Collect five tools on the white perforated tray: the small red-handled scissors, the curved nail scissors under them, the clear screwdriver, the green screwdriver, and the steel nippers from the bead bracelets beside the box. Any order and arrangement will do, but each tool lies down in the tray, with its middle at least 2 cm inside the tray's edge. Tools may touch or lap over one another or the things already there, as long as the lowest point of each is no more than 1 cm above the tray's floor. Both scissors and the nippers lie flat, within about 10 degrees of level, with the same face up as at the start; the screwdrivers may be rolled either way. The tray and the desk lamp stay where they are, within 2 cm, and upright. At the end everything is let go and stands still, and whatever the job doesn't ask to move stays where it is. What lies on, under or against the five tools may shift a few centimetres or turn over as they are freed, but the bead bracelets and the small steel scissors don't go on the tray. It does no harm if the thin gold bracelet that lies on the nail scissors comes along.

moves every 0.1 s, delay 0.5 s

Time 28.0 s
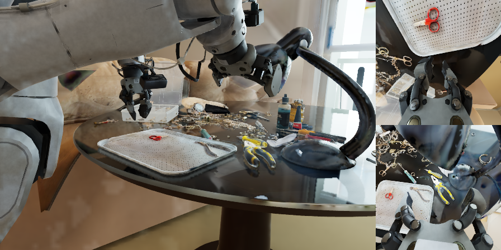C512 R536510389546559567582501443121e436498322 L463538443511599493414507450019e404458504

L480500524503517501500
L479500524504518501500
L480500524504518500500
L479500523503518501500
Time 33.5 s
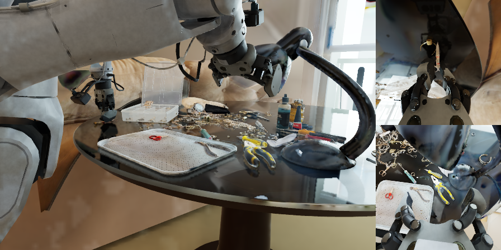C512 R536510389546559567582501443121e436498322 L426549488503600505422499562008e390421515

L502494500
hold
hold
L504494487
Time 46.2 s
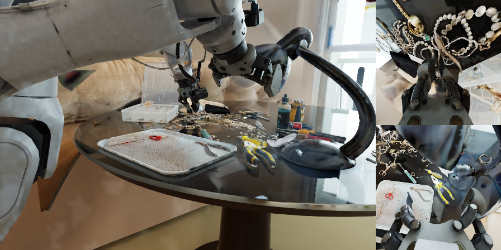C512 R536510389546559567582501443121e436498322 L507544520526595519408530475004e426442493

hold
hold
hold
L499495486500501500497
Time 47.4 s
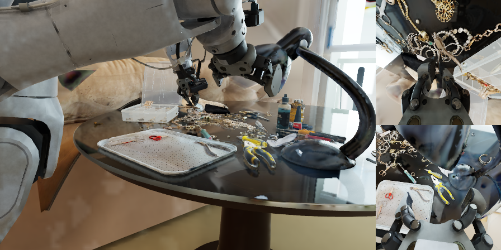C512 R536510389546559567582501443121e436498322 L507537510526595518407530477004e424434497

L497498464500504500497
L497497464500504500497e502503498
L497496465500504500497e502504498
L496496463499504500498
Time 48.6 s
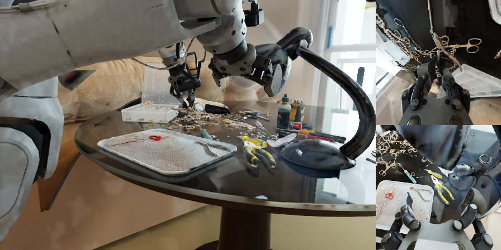C512 R536510389546559567582501443121e436498322 L502533469529595514405530490004e427431494

L495500463500504501498
L496502464500504500498
L496504464499504500498
L495508464500504500498
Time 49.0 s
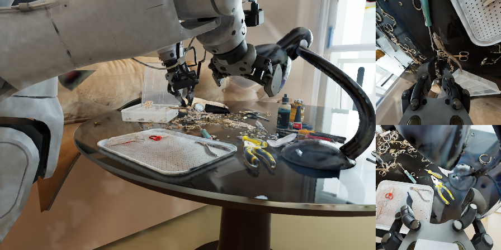C512 R536510389546559567582501443121e436498322 L501530454530594513405531495004e431431490

L496510465500503500498
L496512467500503500498e507520483
L497514469500503500498e505523483
L497518468499503501498
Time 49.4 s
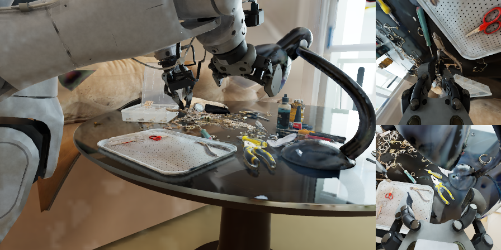C512 R536510389546559567582501443121e436498322 L500530441531595511405531499004e434433485

L497519470500503501498
L498521477
L497522481500502500498e499526485
L498519488e496525492
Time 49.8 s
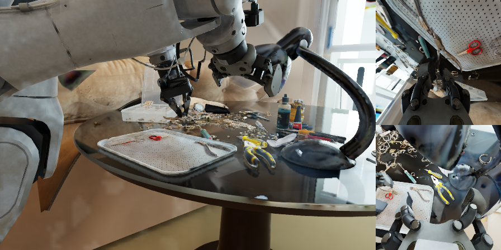C512 R536510389546559567582501443121e436498322 L499535426531594510405531504004e438439476

L497515492
L499509496
L500507498
L500504499501501500514e497509500
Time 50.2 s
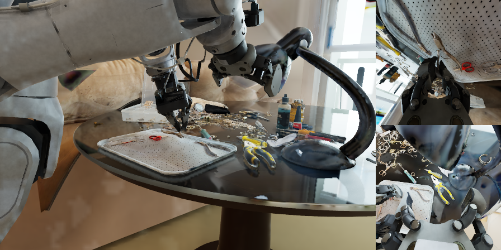C512 R536510389546559567582501443121e436498322 L499541417531595509405531507004e440445470

L499502500501500500508e497508501
L498501499499499500505
hold
hold
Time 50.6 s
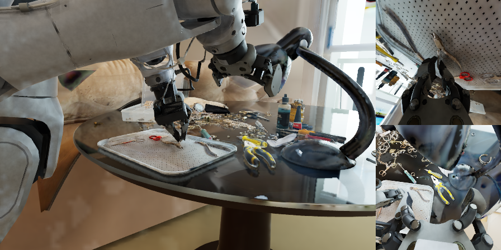C512 R536510389546559567582501443121e436498322 L498547414531595508405531507004e439452467

hold
L498494500
L496489500
L494477501
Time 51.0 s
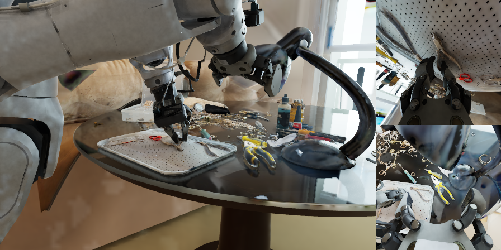C512 R536510389546559567582501443121e436498322 L498547414531595508405530508012e438454467

L492468502
L496478502e496498511
L500492502e496505505
L499501500
hold
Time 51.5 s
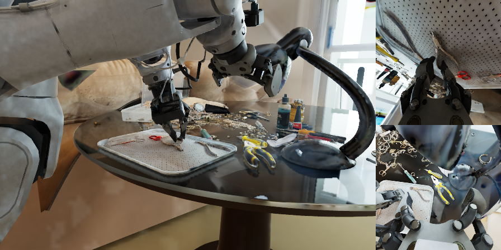C512 R536510389546559567582501443121e436498322 L496543414531595508405530508012e438453469

hold
hold
hold
L504498513498500501511
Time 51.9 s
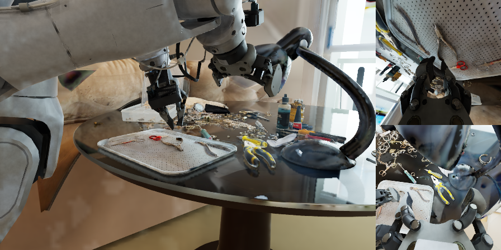C512 R536510389546559567582501443121e436498322 L495537414531595508405531508012e437451473

L508497526495499503511
L514497534494497503508
L517498532493496503500
L520499529493495504500
L522499528494493505500e497503504
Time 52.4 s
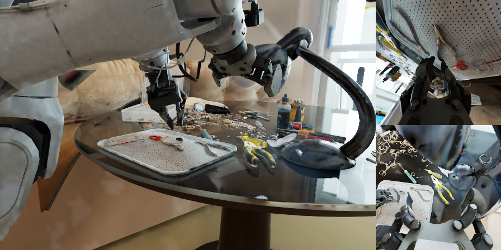C512 R536510389546559567582501443121e436498322 L495537415530595506405530508016e436451474

L522498524494493505500e500503498
L519500518494494505500
L516500514496496504500
L509499506497498502500
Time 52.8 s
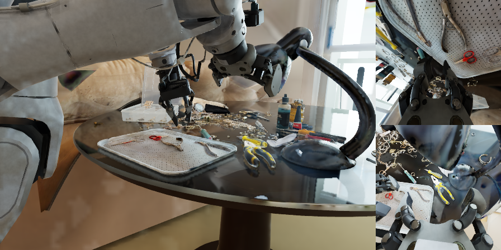C512 R536510389546559567582501443121e436498322 L501537427525597498403525502023e433450480

L507499505498498501500
L508500506498498502500
L508500506498497502500e506492493
L507500504498498501500e506491494
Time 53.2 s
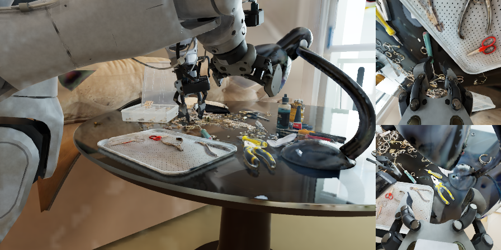C512 R536510389546559567582501443121e436498322 L507537436519598493402518494023e433450481

L507500507499499501500
L506500507
L506500506499498501500
L505500504
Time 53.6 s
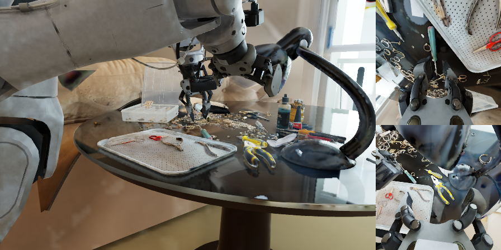C512 R536510389546559567582501443121e436498322 L511537438516598490402515490023e435449478

L503500502
Le503495497
Le503495497
L501499501
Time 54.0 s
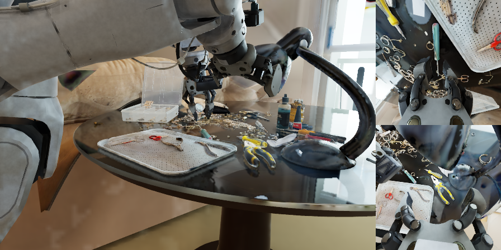C512 R536510389546559567582501443121e436498322 L513537440515598489402513488023e436448477

hold
hold
hold
hold
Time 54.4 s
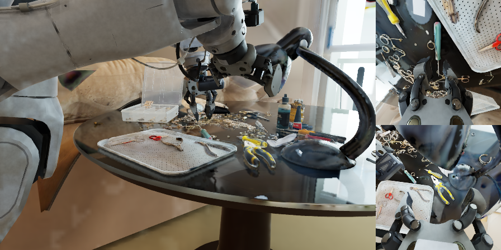C512 R536510389546559567582501443121e436498322 L513538441514598488402513487023e437447476

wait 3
L501509498
L502518496500499501500
L500521496
L500518496
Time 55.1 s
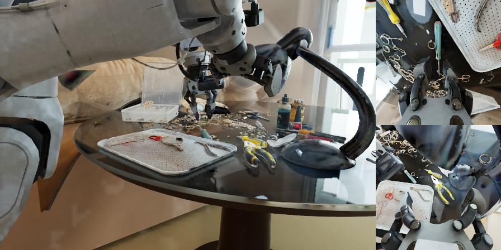C512 R536510389546559567582501443121e436498322 L514538441514598488402513487023e437447475

L500513498
L499511499
L499509499
L499507499
L499505499
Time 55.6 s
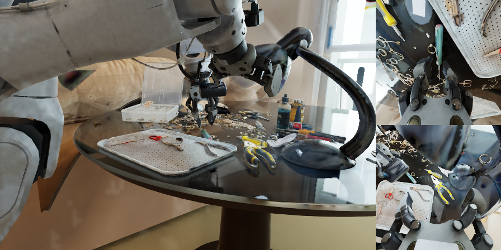C512 R536510389546559567582501443121e436498322 L515543440514598488402513486023e438450471

L498505499
L498505499e502497498
L498504499e502496498
L500501502501501500494
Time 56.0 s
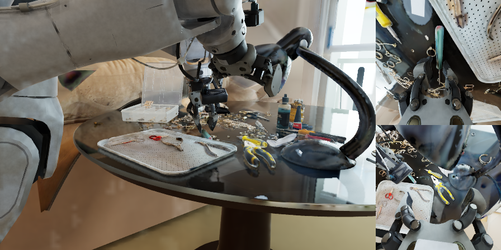C512 R536510389546559567582501443121e436498322 L516547439514598488402512486023e438452468

L500500502500500500494
hold
hold
hold
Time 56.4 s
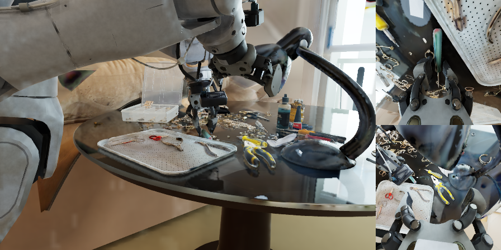C512 R536510389546559567582501443121e436498322 L515548439513598488402512486023e439452467

hold
L500498500500500500483
L500495501500500500483
L501491500500500500486
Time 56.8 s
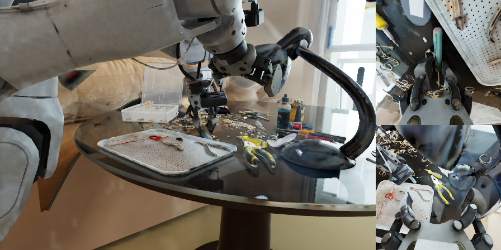C512 R536510389546559567582501443121e436498322 L515548439514598488402512486018e439451467

L501488500500500500486
L501480499499500500486
L500474499
L501482500
L501494499
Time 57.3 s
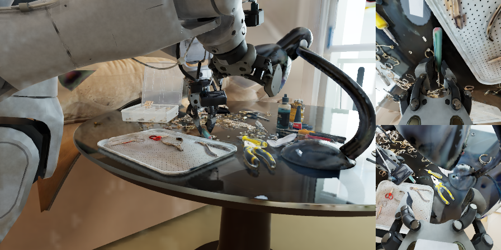C512 R536510389546559567582501443121e436498322 L515547439513598489402512487015e439450469

hold
hold
L490495492499497499490
L480489485498495499490
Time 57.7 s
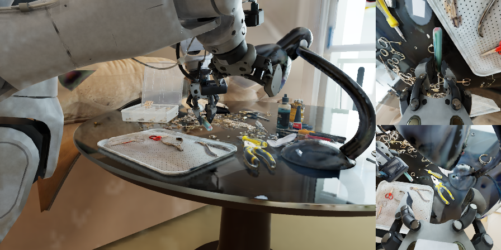C512 R536510389546559567582501443121e436498322 L515540439513598488402512487015e439447472

L473490479497494500490
L474493479497493500490
L472498478497493501490
L473499478498492501490
L472500477498493500490
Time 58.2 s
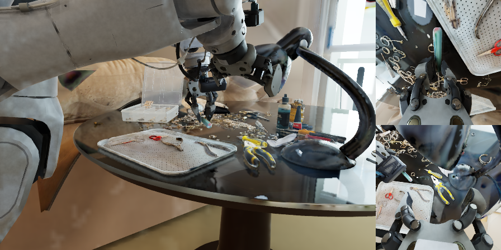C512 R536510389546559567582501443121e436498322 L511537437515598488402512482015e437445476

L471501477498494500490e491514508
L471500478498495501490e491516507
L472499476498495500490
L473497477499495499490
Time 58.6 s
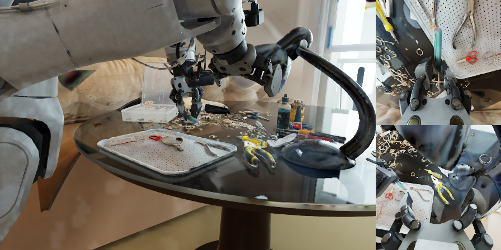C512 R536510389546559567582501443121e436498322 L502535430517598487405512471015e434445482

L472497477500496500490
L473498476500496500490
L474498474499496500490
L475499472499495501490
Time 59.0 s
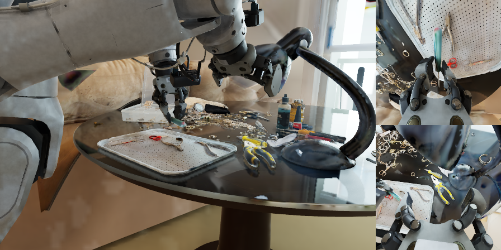C512 R536510389546559567582501443121e436498322 L491535421518598488409512461015e431448485

L478501471499493502490
L486504468499491504490
L492507466498489505490
L503513468498488506490
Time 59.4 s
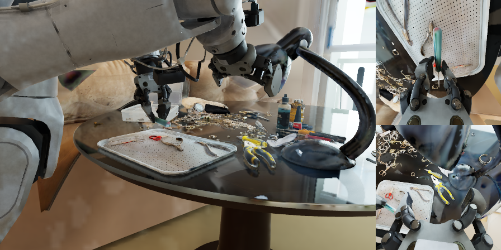C512 R536510389546559567582501443121e436498322 L481534412520597489412513454015e431451484

L509517471498488507490
L511519479498489505490
L509521485498492504490
L506518491499495503490
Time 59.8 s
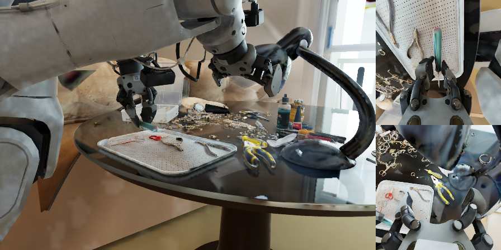C512 R536510389546559567582501443121e436498322 L474535399518598491420509441015e433456476

L502514495499498502490
L499509496
L499507498
L499504497500500500514
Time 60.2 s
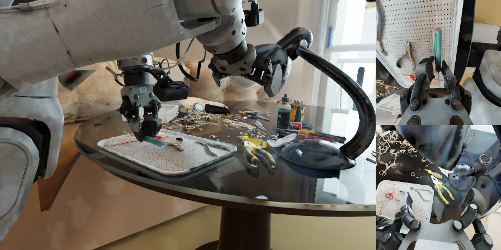C512 R536510389546559567582501443121e436498322 L479542391512599491429502429015e435461465

L499502498500500500509
L499501498500500500506
hold
hold
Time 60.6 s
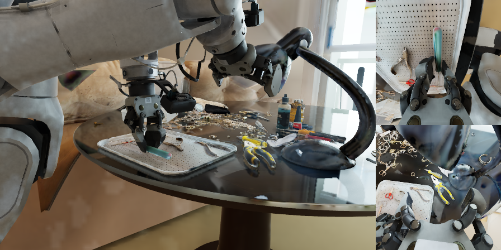C512 R536510389546559567582501443121e436498322 L479546390510599490431500428015e435463462

hold
L500495499
L500489500
L501475500
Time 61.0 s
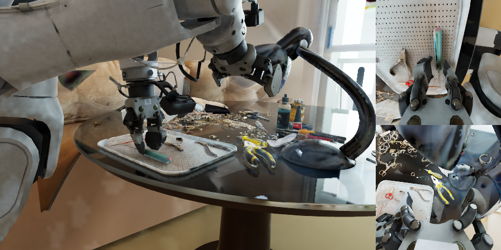C512 R536510389546559567582501443121e436498322 L479546390510599491431500428024e435464462

L501465500
L502476500
L502492500
hold
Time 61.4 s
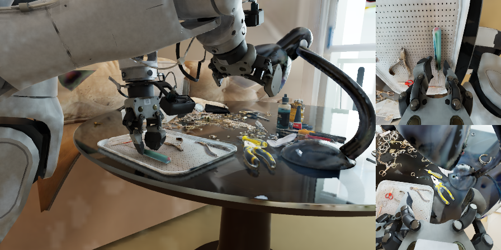C512 R536510389546559567582501443121e436498322 L479545389510599491431500428024e435463462

hold
hold
hold
hold
